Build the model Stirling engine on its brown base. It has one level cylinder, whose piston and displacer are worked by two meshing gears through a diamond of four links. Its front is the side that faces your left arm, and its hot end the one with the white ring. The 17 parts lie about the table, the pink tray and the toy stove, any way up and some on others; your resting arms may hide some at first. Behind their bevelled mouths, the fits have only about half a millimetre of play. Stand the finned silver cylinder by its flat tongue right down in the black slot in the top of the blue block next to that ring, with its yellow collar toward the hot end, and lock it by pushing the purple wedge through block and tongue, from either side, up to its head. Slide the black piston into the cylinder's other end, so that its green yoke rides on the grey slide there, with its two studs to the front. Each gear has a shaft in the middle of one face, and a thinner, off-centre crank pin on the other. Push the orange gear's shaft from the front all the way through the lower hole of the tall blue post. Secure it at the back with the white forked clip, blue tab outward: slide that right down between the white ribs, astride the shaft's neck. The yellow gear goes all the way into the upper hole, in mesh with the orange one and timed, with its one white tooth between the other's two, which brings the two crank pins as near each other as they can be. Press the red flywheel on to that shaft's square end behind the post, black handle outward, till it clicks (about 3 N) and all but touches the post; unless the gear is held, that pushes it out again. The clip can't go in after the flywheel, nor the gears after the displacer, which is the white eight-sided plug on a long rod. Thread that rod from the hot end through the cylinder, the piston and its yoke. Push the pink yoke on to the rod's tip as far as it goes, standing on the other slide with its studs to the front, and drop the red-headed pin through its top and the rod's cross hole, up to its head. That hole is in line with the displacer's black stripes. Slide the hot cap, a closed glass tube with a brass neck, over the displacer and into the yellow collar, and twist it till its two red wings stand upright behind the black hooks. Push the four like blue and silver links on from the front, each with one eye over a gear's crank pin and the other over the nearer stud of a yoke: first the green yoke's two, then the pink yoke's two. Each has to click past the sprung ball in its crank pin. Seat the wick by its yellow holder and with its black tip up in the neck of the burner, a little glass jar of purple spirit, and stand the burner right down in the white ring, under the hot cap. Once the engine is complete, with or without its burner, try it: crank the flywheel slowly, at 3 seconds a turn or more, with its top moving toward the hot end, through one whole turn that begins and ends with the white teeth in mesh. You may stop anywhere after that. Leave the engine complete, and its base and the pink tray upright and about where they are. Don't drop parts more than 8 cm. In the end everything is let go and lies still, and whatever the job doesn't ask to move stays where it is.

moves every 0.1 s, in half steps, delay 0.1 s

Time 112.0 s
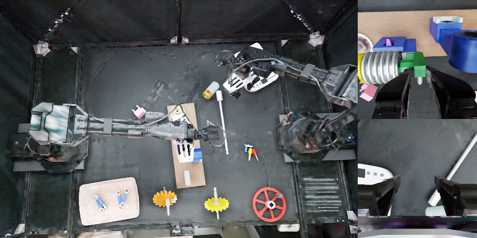C576 R564743333517596478422499437055 L506732285503600502515501401016

hold
L500498504
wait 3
L500500500500500500514
L500498500500500500505
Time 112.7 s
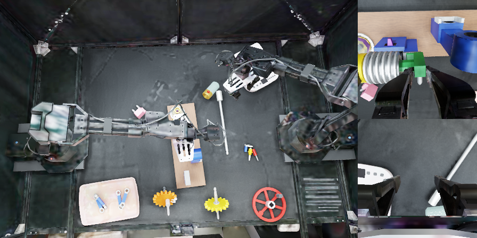C576 R564743333517596478422499437055 L506732286503600502515501401017

hold
L500506494
L500504494
L500504496
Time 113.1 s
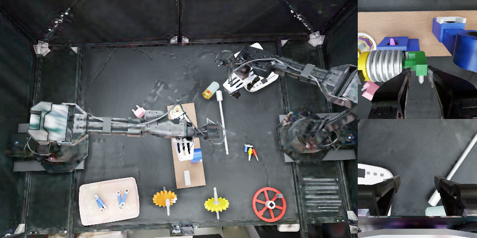C576 R564743333517596478422499437055 L506732287503600502516502401021

L502504496
L500482496
L500458494
L500440496
L500430494
L502450496
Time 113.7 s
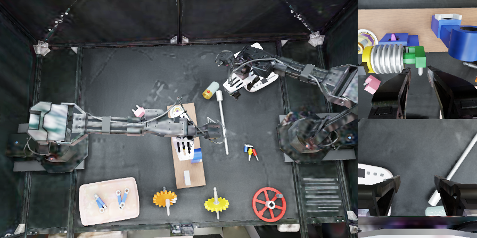C576 R564743333517596478422499437055 L505726287502600502516502401021

L502472496
L502488496
L502490496
L502488496
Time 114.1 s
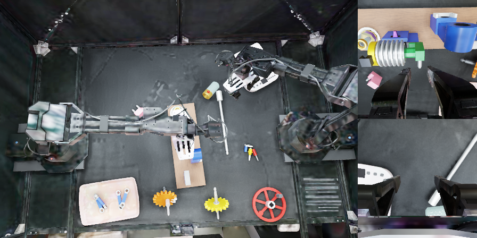C576 R564743333517596478422499437055 L505722287502600502516502401021

L502490496
L502492496
L502496498
L502498496
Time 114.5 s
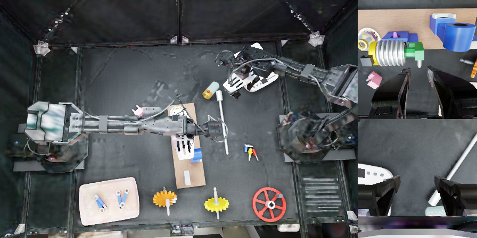C576 R564743333517596478422499437055 L505721287503600502516501401021

hold
hold
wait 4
R476482494500494506474 L491500477506500506533
R451464489497490514474 L483500455513500515533
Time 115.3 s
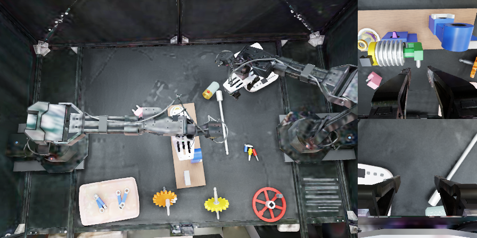C576 R564743333517596478422499437049 L505721286503600502516502401027

R433450488497486518485 L476502436517500519521
R425452483497484522500 L474516434521498519500
R421458479497482522500 L472528440523496520500
R419464475496482524500 L472534442525496520500
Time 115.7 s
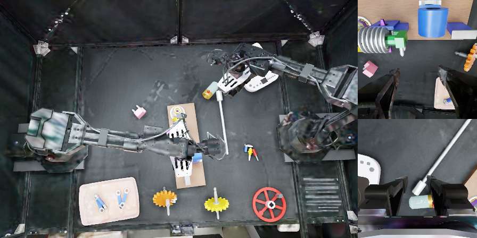C576 R554736331509597477428490432029 L501719275494599512515512402053

R445476482497488516500 L480528465517498515500
R445478480497488516500 L480528465517498511500
R437474476497484520500 L476528464521496509500
R424468469494482524500 L469534454527496512500
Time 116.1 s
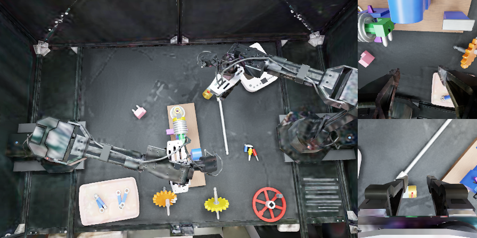C576 R544732327501597475435481426029 L498722267488597522514524404053

R444476474497486516500 L476528464519498511500
R446478474497486516500 L474526468521498509500
R438474470495484520500 L474526470526496508500
R426468461494482524500 L469530460530498506500
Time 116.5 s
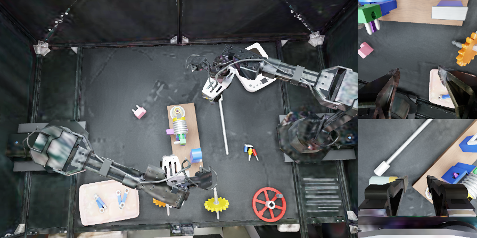C576 R534728322494596472444473422029 L493725259484593533514536408053

R448476471495488516500 L476524468522500505500
R448476469495488516500 L476522470522500503500
R440474460495484520500 L472524474528498502500
R431468453494480524500 L466526466532498500500
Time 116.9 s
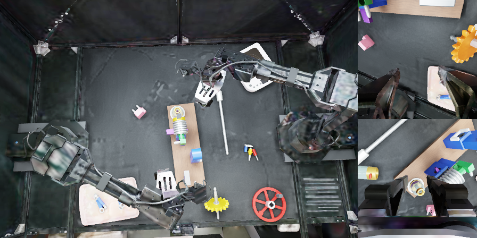C576 R525725316487594468453466418029 L489727253484588545513547413053

R450476463495486518500 L472524474522500503500
R452476463495488518500 L472524476522500501500
R445472456495484520500 L471522480528498498500
R435466446492480524500 L464524474532500498500
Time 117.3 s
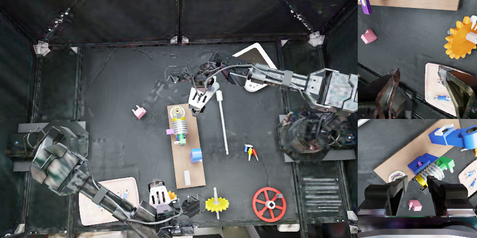C576 R516721309481591463464459416029 L485728246486582555514556419053

R453474459495486518500 L471520480524502500500
R455476457495488516500 L471520482524500498500
R451472451493486520500 L471518482526498494500
R442470440491482521500 L466522476531500492500
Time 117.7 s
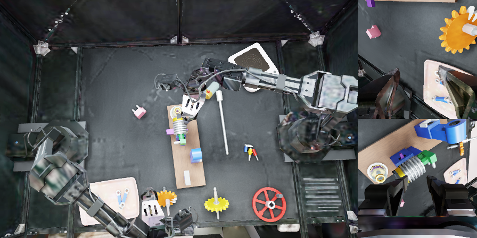C576 R509718302476588458476453415029 L481729241490576565515565426053

R457474453493486518500 L471518482522502495500
R461476451493486516500 L471518484522504495500
R456474445493484520500 L471516484527502492500
R448472434491482521500 L467516480531502488500
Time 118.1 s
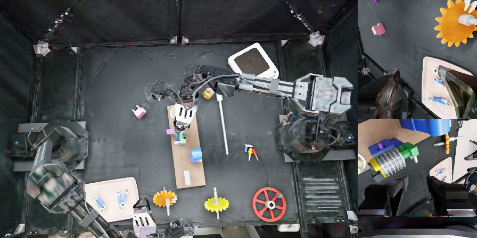C576 R502716293473584452487448416029 L476730235496569573517572433053

R463478447493486516500 L473516484522502493500
R465478446493486516500 L484512497514500497500
R460480439491486517500 L495510510510498499500
R455480427489482519500 L497512514508496501500
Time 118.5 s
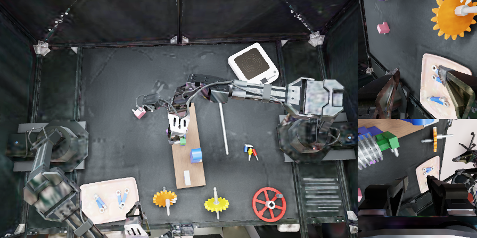C576 R495714282471578445500443418029 L473731231501563578519576438053

R468480444491488515500 L497512514508496501500
R472486442491488513500 L497512512508496501500
R468490436489486513500 L499510512506496502500
R465494424487484515500 L501506508
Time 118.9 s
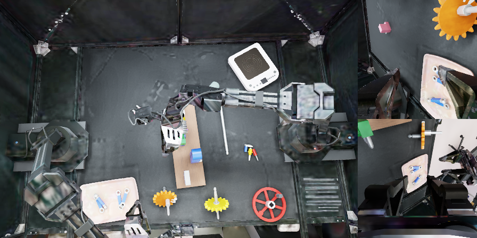C576 R490714273471574439509439421029 L472732232500561579519578440053

R476490440491488513500 L502502506
R480498443491488509500 L502500504
R478510440489488507500
R474520432488486507500
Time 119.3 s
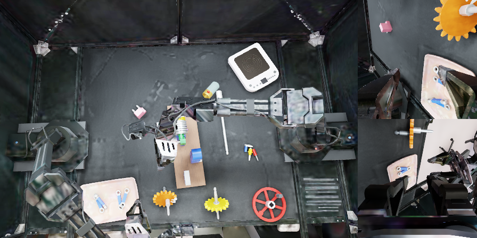C576 R487717262473569433518435426029 L472732233499560580519579441053

R483532431488488503500
R490540435490490501500
R492548445490492497500
R499552460492494493500
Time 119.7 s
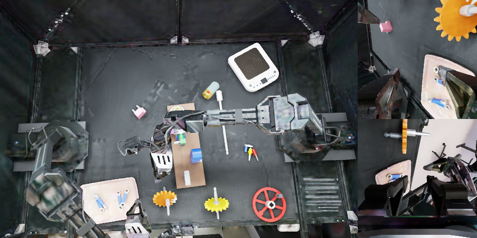C576 R485726252478566428521431431029 L472732233499560580519579441053

R502550472494494494500
R503538480496496496500
R503532486496498496500
R503514488
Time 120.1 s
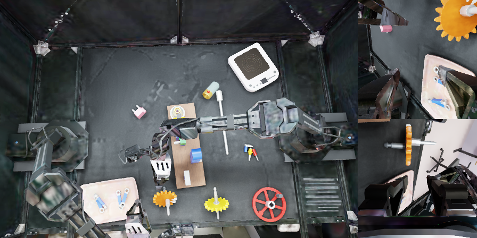C576 R485736248484565426519428433029 L472732233499560580519579441053

R505512490498498498500
R507512492498498498500
R507512492498498498500
R507510492498498498500
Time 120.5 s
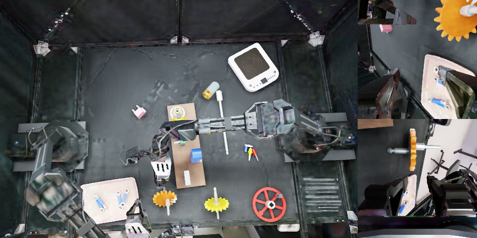C576 R486740247486565426517428433029 L472732233499560580519579441053

R505508492
R505508492498498498500
R504506494
R504504494
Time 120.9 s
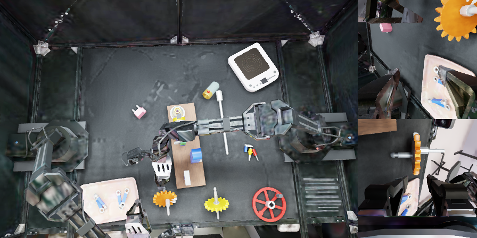C576 R487743247488566426515427433029 L472732233499560580519579441053

R502498494
R502492494
R500492494
R502492494
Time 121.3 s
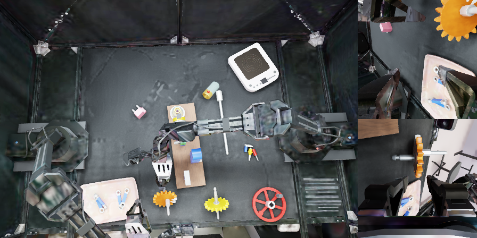C576 R487745247488566425514427433029 L472732233499560580519579441053

R500490494
R500490494
R500490496
R500490498
R500490498
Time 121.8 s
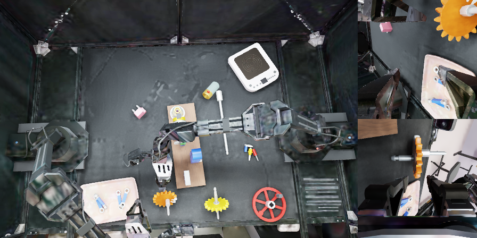C576 R487745246488565425515427434029 L472732233499560580519579441053

R500492500
R498492500
R500492500
R500492500
R498494500
hold
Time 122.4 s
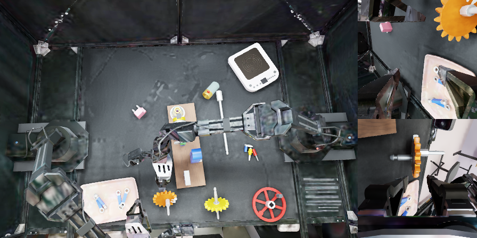C576 R487744246488565425516426434029 L472732233499560580519579441053

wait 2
R497508492512498493500
R495516482523496487500
R496528472525494486500
R496538472525494486500
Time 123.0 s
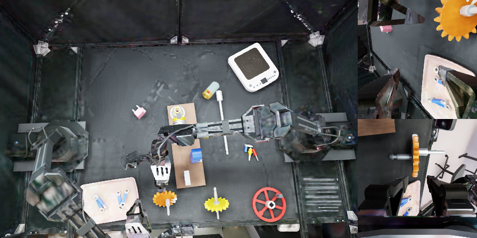C576 R487744244491571430514431429029 L472732233499560580519579441053

R495532482517496491500
R495532490508498495500
R495530492
R494532494
